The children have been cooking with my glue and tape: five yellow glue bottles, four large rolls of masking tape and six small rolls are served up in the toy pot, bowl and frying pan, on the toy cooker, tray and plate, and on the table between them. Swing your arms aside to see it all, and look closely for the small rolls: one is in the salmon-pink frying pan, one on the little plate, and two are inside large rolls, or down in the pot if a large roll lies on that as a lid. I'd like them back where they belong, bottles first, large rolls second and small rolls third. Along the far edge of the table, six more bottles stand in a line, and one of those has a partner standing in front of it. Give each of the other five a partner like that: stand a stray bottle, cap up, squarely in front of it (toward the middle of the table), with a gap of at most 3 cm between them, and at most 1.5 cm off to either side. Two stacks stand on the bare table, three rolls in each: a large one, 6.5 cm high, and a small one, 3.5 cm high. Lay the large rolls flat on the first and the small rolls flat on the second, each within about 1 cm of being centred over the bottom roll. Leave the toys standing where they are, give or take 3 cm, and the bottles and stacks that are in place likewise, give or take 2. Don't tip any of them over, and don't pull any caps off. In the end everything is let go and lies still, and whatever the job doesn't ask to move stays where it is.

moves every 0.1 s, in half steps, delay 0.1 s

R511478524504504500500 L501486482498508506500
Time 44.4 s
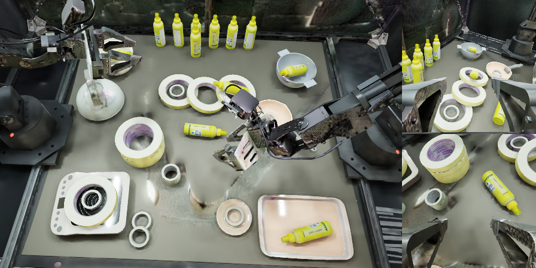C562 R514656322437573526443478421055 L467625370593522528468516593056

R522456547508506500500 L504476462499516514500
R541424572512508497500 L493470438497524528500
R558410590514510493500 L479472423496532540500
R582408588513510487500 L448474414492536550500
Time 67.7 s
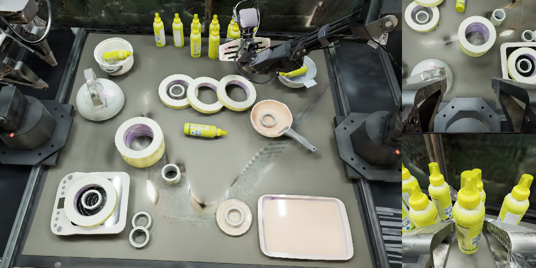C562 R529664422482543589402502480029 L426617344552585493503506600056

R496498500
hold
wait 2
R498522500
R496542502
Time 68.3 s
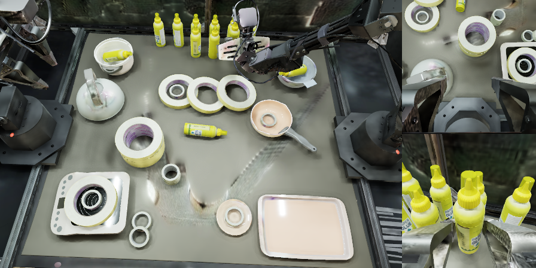C562 R528665422482542589402501480029 L426617344552585493503506600056

R498536502
R498518498
R500504498
hold
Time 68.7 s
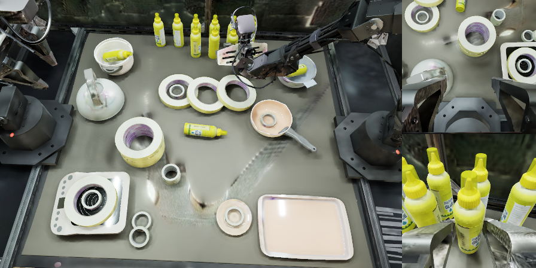C562 R528669422482542589402502480029 L426617344552585493503506600056

hold
hold
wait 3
R500500498500500500515
R500500498500500500515
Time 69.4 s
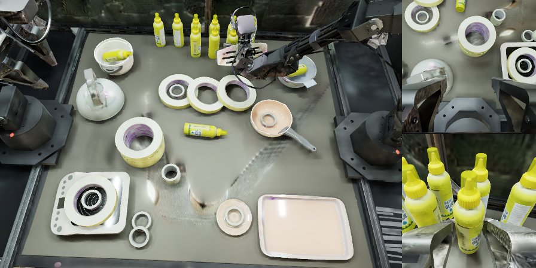C562 R528669422482542589402502479037 L426617344552585493503506600056

R502500500500500500510
hold
R505478472
R510456446500498502500
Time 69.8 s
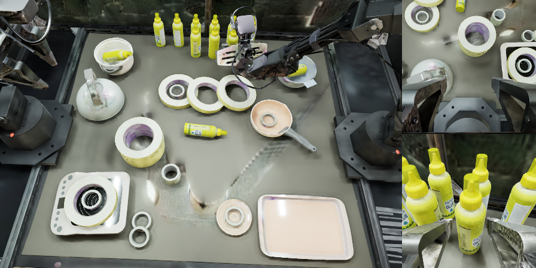C562 R528668420482542589402501480042 L426617344552585493503506600056

R529432425502498490500
R546426416501498474500
R568432443498498450500
R579440470493500432500
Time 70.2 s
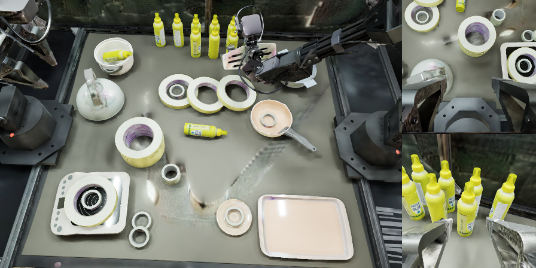C562 R535655407488545589406524476042 L426617344552585493503506600056

R588460492480496421500
R590474500472494415500
R582484502462486420500
R578492501455480422500
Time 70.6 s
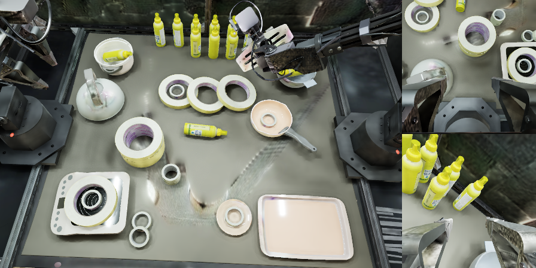C562 R549652406507558581431562463042 L426617344552585493503506600056

R570496495445470428500
R568500493441464433500
R561506487435454443500
R557512483432448449500
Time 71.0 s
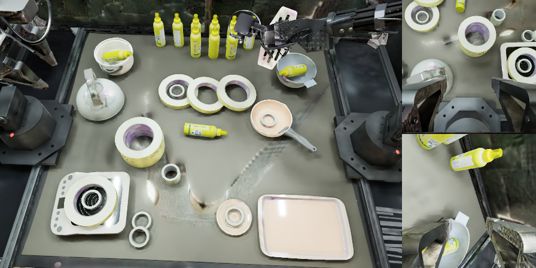C562 R561652404522576561479564426042 L426617344552585493503506600056

R553518478428438459500
R553524472426434465500
R549532466429434477500
R546540458433434485500
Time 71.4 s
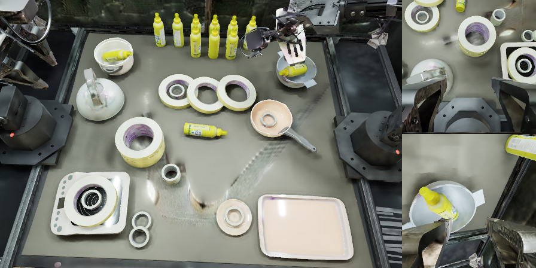C562 R571656399524591532531524408042 L426617344552585493503506600056

R529546467450448494500
R513548475464462500500
R503534486480482501500
R504522492490494500500
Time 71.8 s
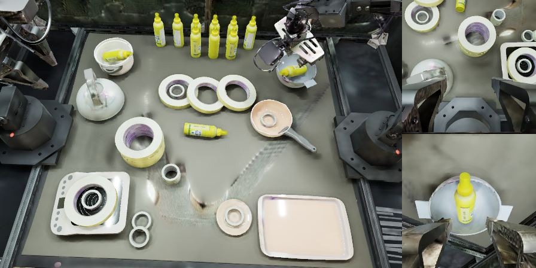C562 R574662395520597516556502417042 L426617344552585493503506600056

R506516496
R504512498
R504512498
R506512498
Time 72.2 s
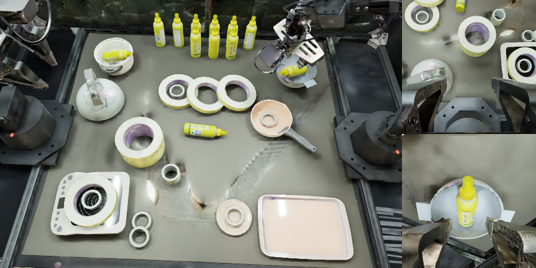C562 R574663394520597515556502417042 L426617344552585493503506600056

R504510498
hold
R502504498
hold
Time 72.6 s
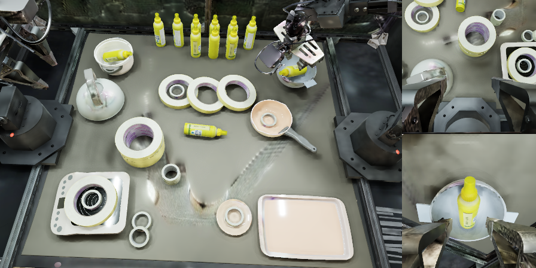C562 R574664394520597514556501417042 L426617344552585493503506600056

hold
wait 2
R512528499496502496512
R526558499494502494512
R526564501496502494507
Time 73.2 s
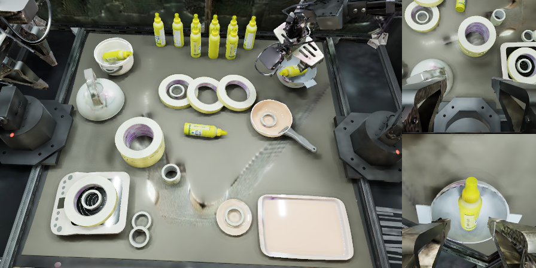C562 R577670394522597512555498417053 L426617344552585493503506600056

R516552505
R502528508502500502500
R492510510504498506500
R492500508504500504500
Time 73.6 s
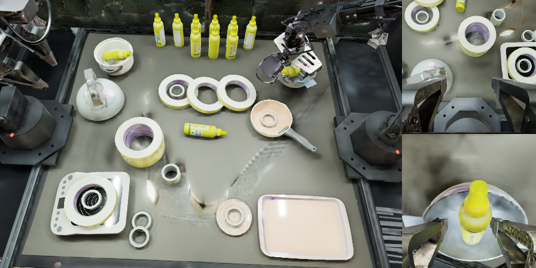C562 R577675395521597513556499417054 L426617344552585493503506600056

R498498506
hold
hold
hold
R500500502502502500465
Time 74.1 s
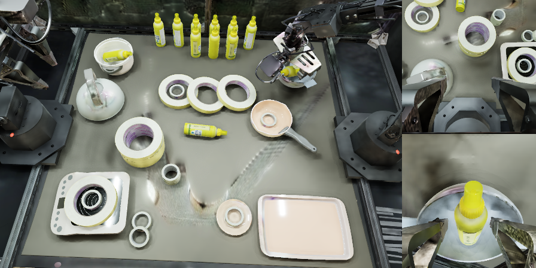C562 R577675396521597513556500417048 L426617344552585493503506600056

R498500500502500500465
R498500500500500500478
R498498498500500500490
R498498500500500500491
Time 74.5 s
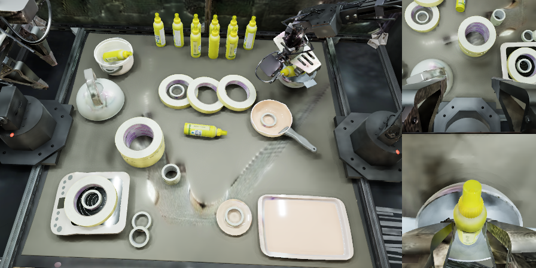C562 R577675396521597514555500417029 L426617344552585493503506600056

R500500500500500500491
R498500500500500500492
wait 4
R488460505504498504490
R476422511508498510490
R465400520529520519490
R457402526547542524490
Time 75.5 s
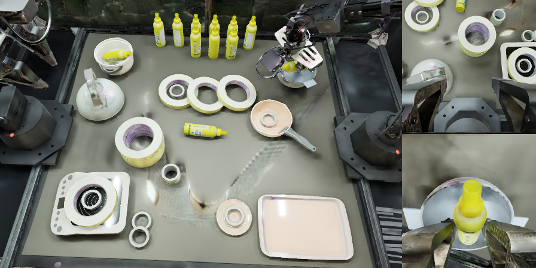C562 R575664397517596521547511412028 L426617344552585493503506600056

R451424528557562531490
R447438534564570539490
R444458541562570549490
R442474541559566555490
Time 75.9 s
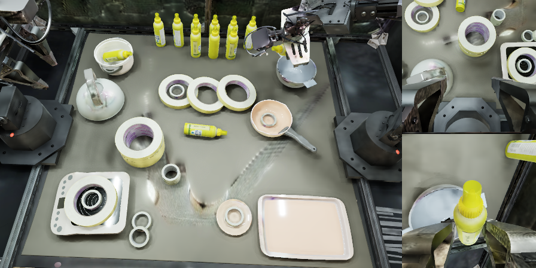C562 R567656402512588546502546411028 L426617344552585493503506600056

R444486543551564562490
R442494541545560566490
R444500543537556572490
R446506544531552577490
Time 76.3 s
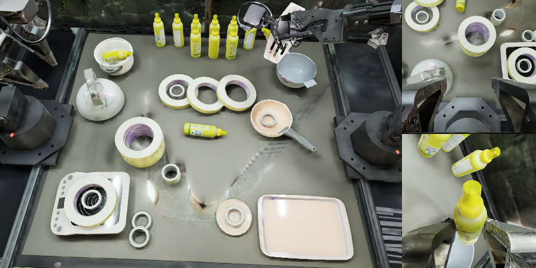C562 R557654410503575567444556439028 L426617344552585493503506600056

R450514546523548577490
R452522544517546577490
R458534538509538570490
R466542536505532562490
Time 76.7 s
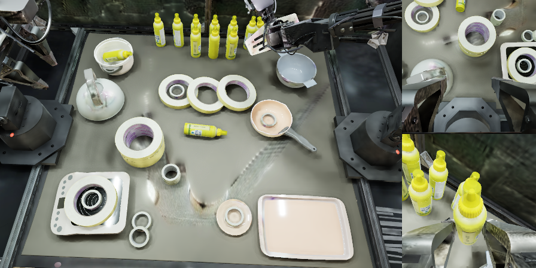C562 R547658417491565576408523469028 L426617344552585493503506600056

R473538525502518544490
R479536515501510528490
R490520508503502512490
R498508504
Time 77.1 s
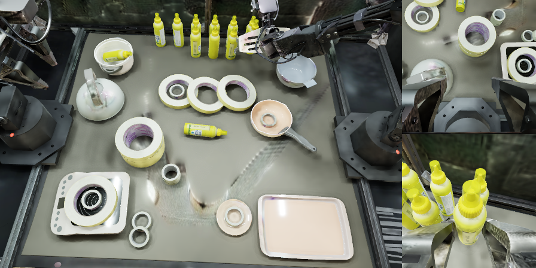C562 R542664420484562577402501479028 L426617344552585493503506600056

R504500502
R506500502
R506500502
R504498504
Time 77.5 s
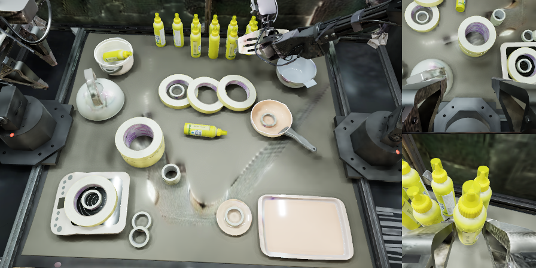C562 R543664420484561577402502478028 L426617344551585493503506600056

R504498504
hold
hold
hold
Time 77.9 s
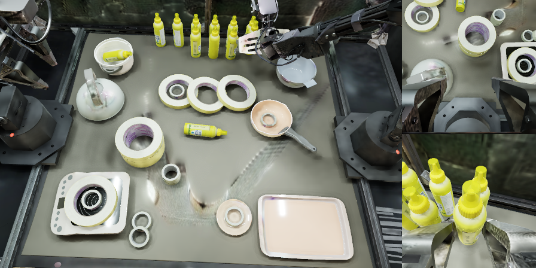C562 R543664420484561577402502478028 L426617344551585493503506600056

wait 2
R504522500496502498490
R506546500494502494490
R502542500496500496490
R496520502500500502490
R496508500
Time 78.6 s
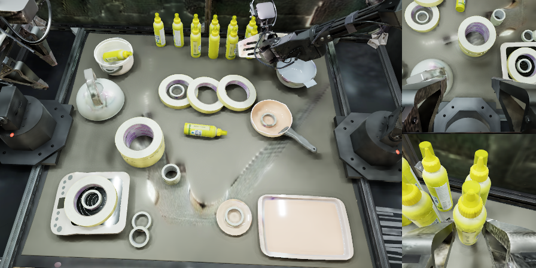C562 R543669421485562577402502479028 L426617344552585493503506600056

R498506498
R500506498
R500506498
R500508498
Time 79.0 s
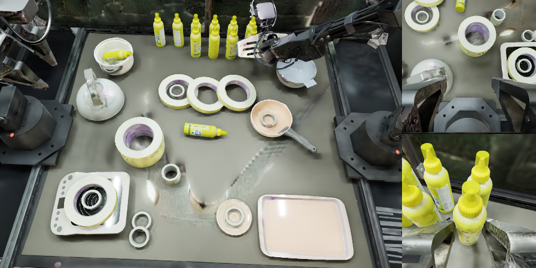C562 R543669421484562577402502479028 L426617344552585493503506600056

R500506498
R500504500
hold
hold
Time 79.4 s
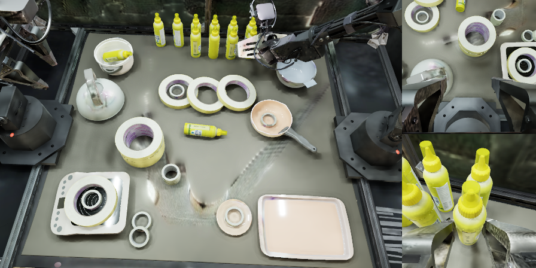C562 R543670421485562577402502479028 L426617344552585493503506600056

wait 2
R500498500500500500516 L516508501501498512500
R500500500500500500516 L534514504501496524500
R500500500500500500511 L552526506504500538500
L562532507504502544500
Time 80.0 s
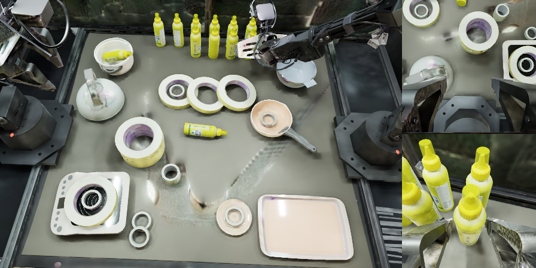C562 R543670421485562577402502479042 L430620345540592494501506600056

R503474474 L572540507504502548500
R506448450500496502500 L578542507504502548500
R516420417502492494500 L588546506504504546500
R529410395501488486500 L594548506504506544500
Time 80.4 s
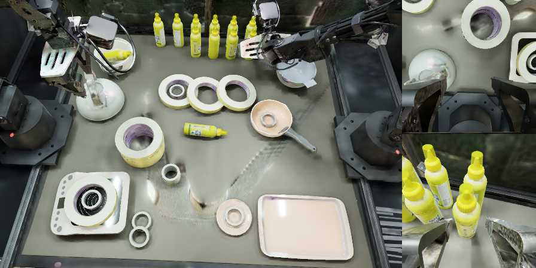C562 R546661412485563576403505477042 L447630346506600496500504600056

R547414380497484478500 L602552507504506538500
R554420373493480476500 L609556509503508534500
R560428369487472477500 L617558509503508528500
R564434367483468477500 L622562509503508524500
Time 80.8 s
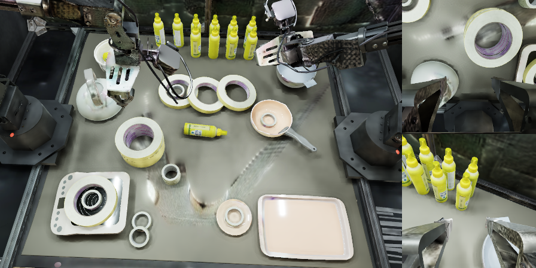C562 R556646390484568572410519462042 L466643348483598497502503600056

R562434367477460483500 L627562510503508516500
R560432367473454487500 L627564510502508510500
R556428367470444493500 L627562512502508502500
R554424365468438499500 L627564510502508498500
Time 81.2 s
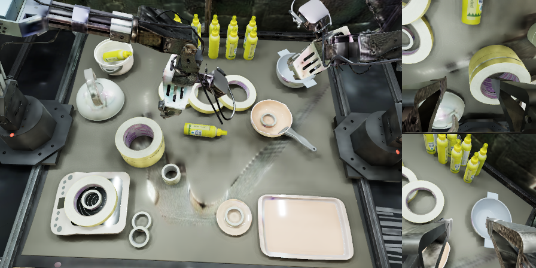C562 R566634370473578557425520437042 L486656349474597499506503600056

R556426363468428501500 L615556511502508494500
R556426363470418503500 L601552512502506492500
R554434371476416503500 L570528507501504488500
R551436382480418505500 L544508502501504488500
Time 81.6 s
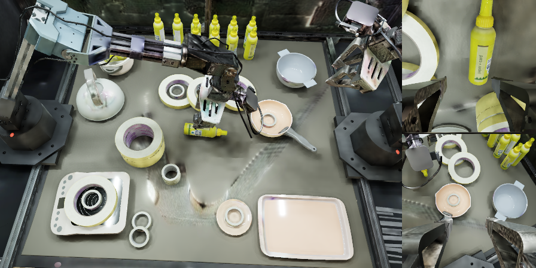C562 R579621344452585521469506405042 L503672351474597500509502600056

R536458406484432501500 L526484501501504488500
R523476429488448497500 L516472499502504490500
R506488460492474496500 L512466501502502492500
R497492480496488498500 L510466502502502492500
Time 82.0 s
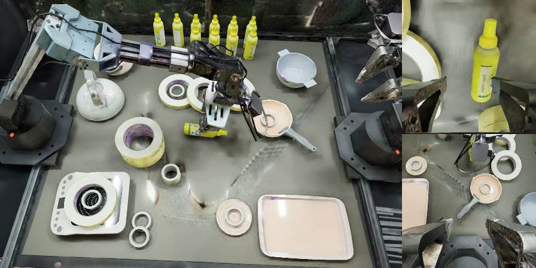C562 R584618334450586502496500400042 L505673351476597501510502600056

R492492492 L510466500502502492500
R490490494 L508466500502502492500
R490492496 L506466502502502494500
R490492498 L506470498500502494500
